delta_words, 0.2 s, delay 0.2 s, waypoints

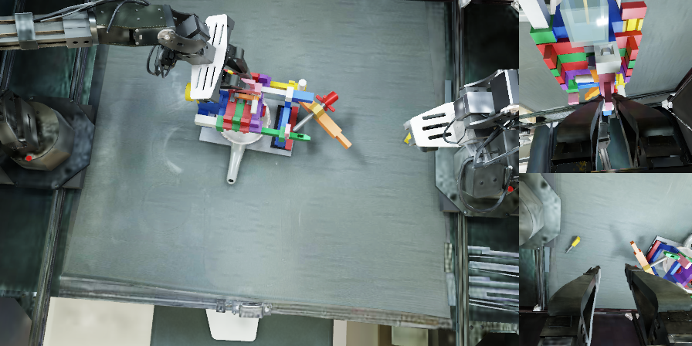R 279 765 236, -12 99 0, -97 -12 -20, 28. L -22 834 370, 51 86 -3, 17 -7 98, 8. Camera 1031, 0 97 23, 100 0 0

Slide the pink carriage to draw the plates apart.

R right 0 tipaway 0 open 1 L left 6 away 2 tipaway 0 close 8
